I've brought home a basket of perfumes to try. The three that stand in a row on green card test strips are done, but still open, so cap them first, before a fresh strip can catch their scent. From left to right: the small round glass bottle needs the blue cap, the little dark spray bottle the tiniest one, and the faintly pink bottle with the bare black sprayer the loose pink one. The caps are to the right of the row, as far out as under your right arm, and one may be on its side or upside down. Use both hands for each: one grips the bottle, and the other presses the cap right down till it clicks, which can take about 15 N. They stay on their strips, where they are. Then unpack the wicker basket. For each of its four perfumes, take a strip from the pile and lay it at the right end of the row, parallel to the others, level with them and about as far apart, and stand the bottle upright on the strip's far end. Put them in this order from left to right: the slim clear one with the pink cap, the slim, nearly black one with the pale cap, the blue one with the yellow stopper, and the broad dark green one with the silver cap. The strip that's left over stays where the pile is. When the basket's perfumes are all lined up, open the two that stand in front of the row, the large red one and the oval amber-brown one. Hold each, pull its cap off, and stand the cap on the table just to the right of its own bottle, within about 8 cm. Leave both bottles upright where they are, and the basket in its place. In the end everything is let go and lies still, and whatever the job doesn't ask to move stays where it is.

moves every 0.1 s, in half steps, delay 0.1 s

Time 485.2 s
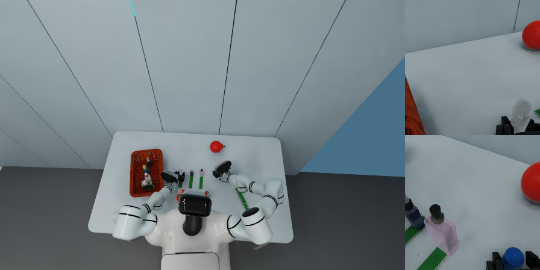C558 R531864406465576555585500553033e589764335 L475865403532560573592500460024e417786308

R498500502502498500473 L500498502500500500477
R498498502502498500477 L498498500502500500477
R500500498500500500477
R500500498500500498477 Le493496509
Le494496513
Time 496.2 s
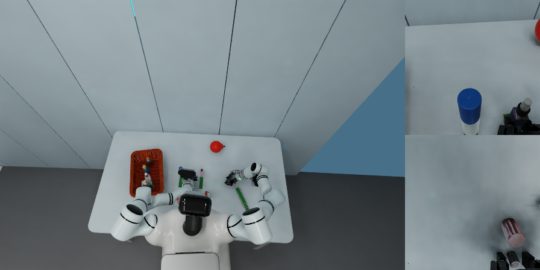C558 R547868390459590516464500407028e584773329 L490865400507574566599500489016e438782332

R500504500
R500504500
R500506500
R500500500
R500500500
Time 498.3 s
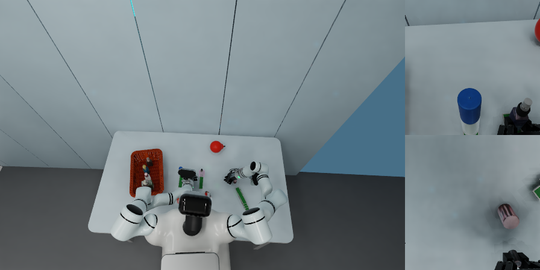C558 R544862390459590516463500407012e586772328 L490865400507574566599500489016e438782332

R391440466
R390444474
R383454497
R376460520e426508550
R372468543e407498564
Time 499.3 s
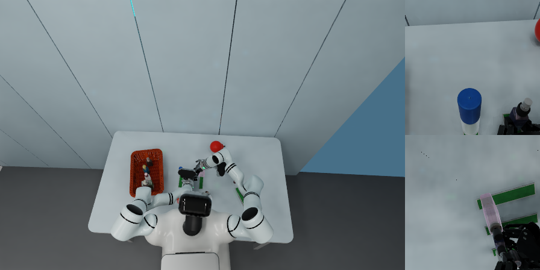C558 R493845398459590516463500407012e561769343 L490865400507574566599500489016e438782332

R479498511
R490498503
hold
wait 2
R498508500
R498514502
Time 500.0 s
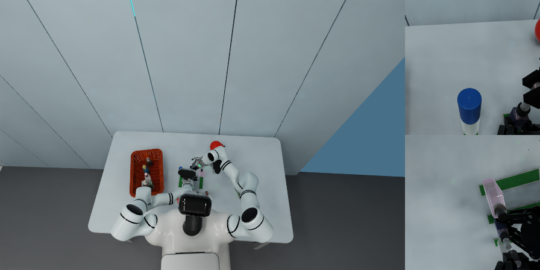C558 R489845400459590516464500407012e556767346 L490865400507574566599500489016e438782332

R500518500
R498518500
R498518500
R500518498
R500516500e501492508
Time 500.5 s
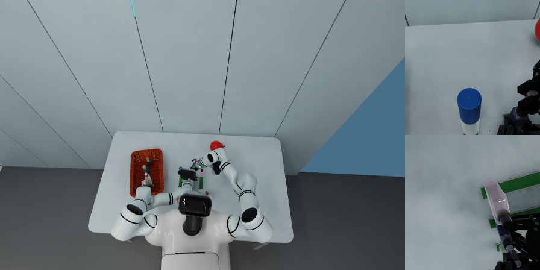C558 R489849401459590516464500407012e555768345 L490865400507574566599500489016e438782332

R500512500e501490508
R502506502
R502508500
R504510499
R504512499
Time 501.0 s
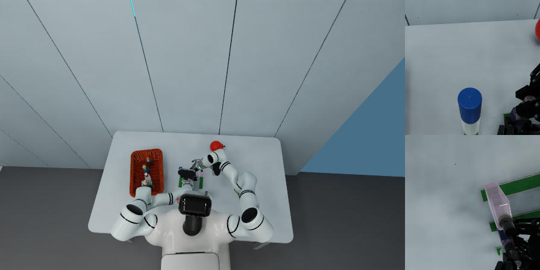C558 R489852400458589516464500407012e555767346 L490865400507575566599500489016e438782332

R506512497
R508514497
R500500500500500500490
hold
hold
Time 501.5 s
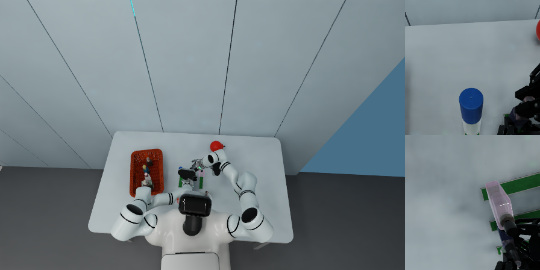C558 R488852401457589516464500407012e555767346 L490865400507574566599500489016e437782332

hold
R502502500500500500514
R502502500500500500512
R502500500500500500510
Le500488518
R513476494 Le501486524
R525454491 L493498505
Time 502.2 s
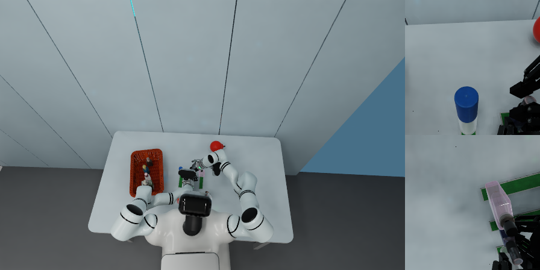C558 R488852401457589516464500407022e555767346 L491865399508574566599499489016e438781333

R566434498502502502511e584488497 L494500503
R599426503502504504511e607484488 L496502501
R632440509502508504508 L498502500500500500514
R640456508503508506500 L498500500500500500514e503486520
R644492492503508506500 L500498500500500500512e503486520
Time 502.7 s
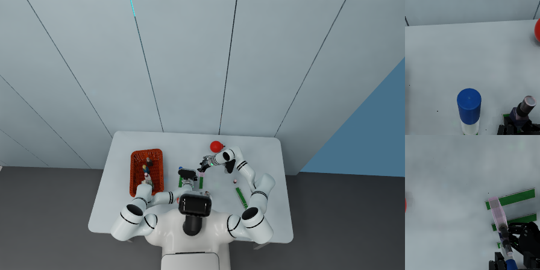C558 R507835400454587519463500407033e576765341 L490866400507574566599500489022e438780335

R645518479502510504500 L500496502
R639542466499510504500 L500484484
R633548465501510504500 L496468468
R628558461499510504500e535520425 L512450452496500501526
R626564458498508502500e522518435 L527438444492500503526
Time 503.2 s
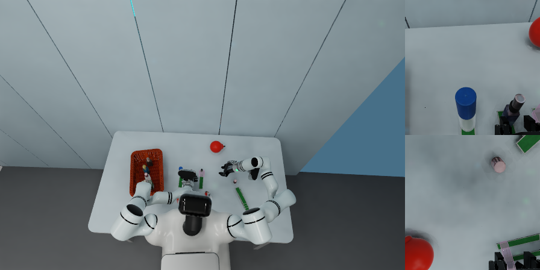C558 R540841394451584524459502409034e594767325 L491860396508575566599500488033e437779337

R607562456496508502500 L560464468488502502517
R590556460497508504500 L580498496486502500500
R563536476498508502500 L569508503488502500500
R542524484498506502500 L552504497492504499500e548472526
R518508496 L524502497e525476523
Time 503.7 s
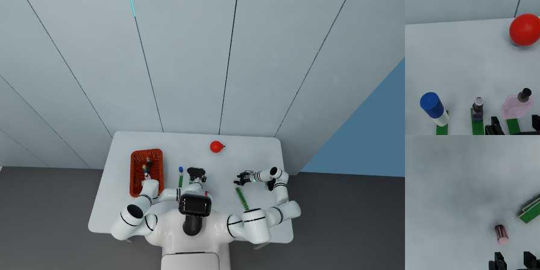C558 R562854386451583525455500411034e597770316 L504855392507581559599500488054e446777339

R508504497 L510498501
hold
hold
hold
hold
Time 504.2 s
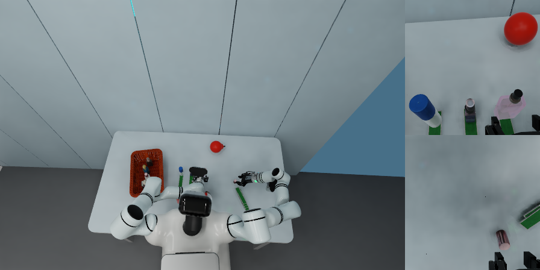C558 R563855386450583525454500411034e597770315 L506855392508581558599500487054e449775341

hold
hold
hold
hold
R497520504 L496504502508510499500
R495542507 L493506507516520496500
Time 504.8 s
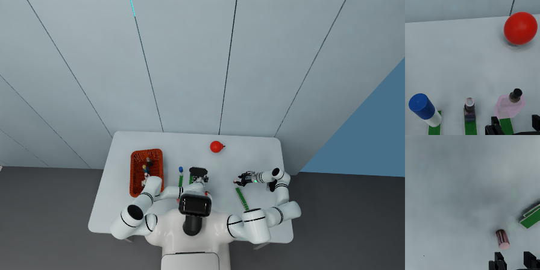C558 R564855386450583525454500411034e596770316 L506855392509580559599500486054e449774342

R483552510 L493524521516520496500
R474550513 L496538535512514498500
R474534513 L501530526506506499500
R481520509 L507516511
R491508505502500500466 L510508501500502500460
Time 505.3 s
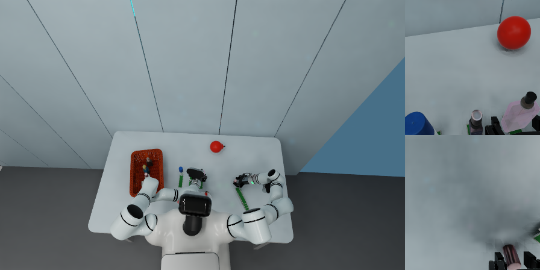C558 R560865387450583525454500411034e591773321 L505861397517574565597500474054e444776341

R494502503500500500466 L506502499500502500460
R498502502500500500478 L506500497500502498460
R500502500500500500483 L504500499500500498462
R498500500500500500483 L500500500500500500462
R498500500500500500483 L500500500500500500462
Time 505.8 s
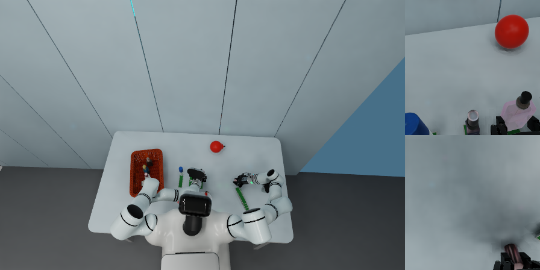C558 R560866388450583526454500411017e590773321 L506862397518574565596500473039e444776341

hold
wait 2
R498478500
R494454501
R459436507
R425434510
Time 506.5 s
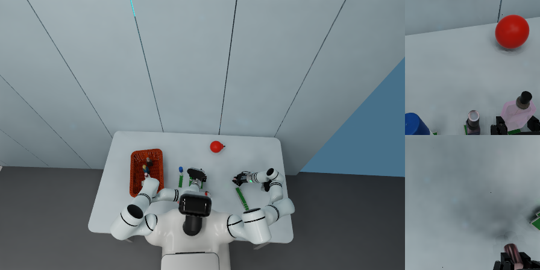C558 R557860389450583526453499412017e592772320 L506862398518574565596500474039e444776341

R401430513
R401434515
R397438517
R392438520
R386446523e454510546
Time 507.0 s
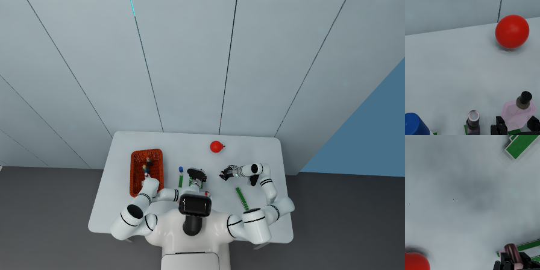C558 R536846392451583526452499412017e592772320 L506862398518574565596500474039e444776341

R384454525e440510552
R388468524
R398480525
R430492519
R451494514
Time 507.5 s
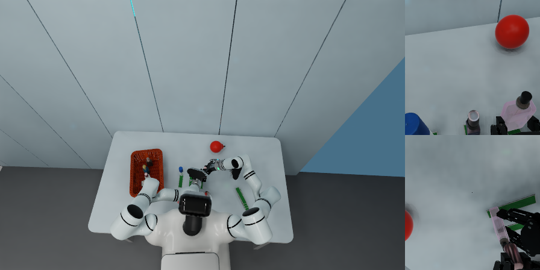C558 R509837398450583526454500411017e579773332 L506862398518574565596500474039e444776341

R479498507
R490498501
hold
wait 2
R496506501
R492512501
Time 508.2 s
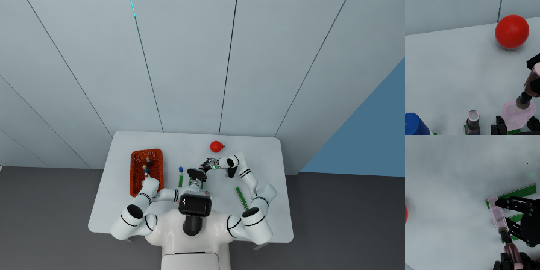C558 R505837399450583526454500411017e576773334 L506862398518574565596500474039e444776341

R494512501
R496512501
R498516500
R498520498
R499524494
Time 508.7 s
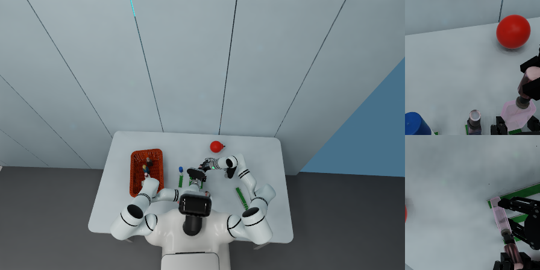C558 R504839400450582527454501411018e575774334 L506862398517574565597500474039e444776341

R501528492
R499522494
R497522494
R501526492
R503524492
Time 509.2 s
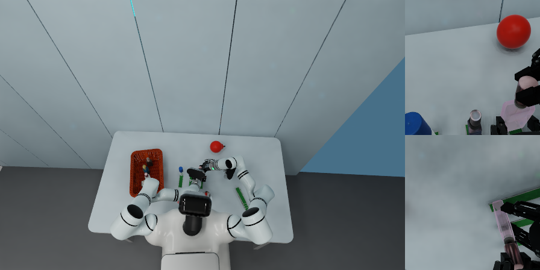C558 R504843401450582527454501411018e573775334 L506862398517574565597500474039e444776341

R501518492 L504500499
R501516492
R503514492
R503514492
R505516489
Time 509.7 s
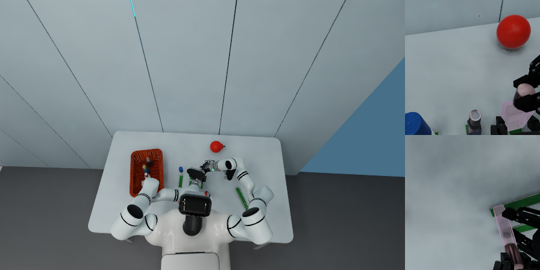C558 R504846400450582527454501411018e573776333 L506862398517574565597500474039e444776341

R505516489e508496501
R505516489e508496501
R500500500500500500490
hold
hold
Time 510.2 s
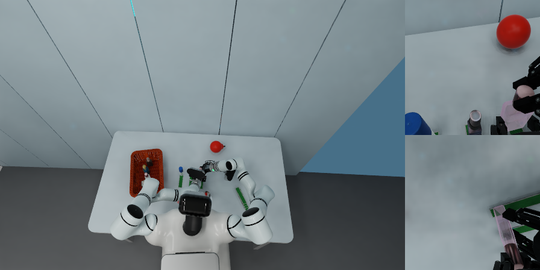C558 R504847401449582527454501411018e574775333 L506862398517574565597500474039e444776341

hold
R502502498500500500514
R502502498500500500512
R500502498500500500510
hold
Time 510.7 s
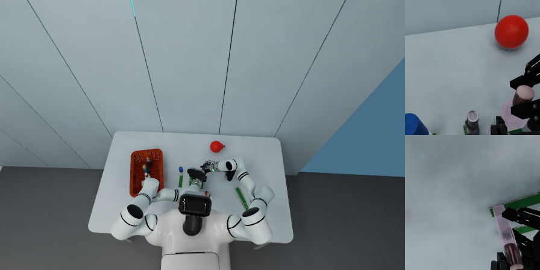C558 R504847400449582527454501411028e574775333 L506862398518574565596500473039e444776341

R513480492 L496500501500500502514
R525460487 L498498500500500502514
R565466475493510491507 L498498500500498500512
R596480465484522486507
R616508463479530478505 L494482485
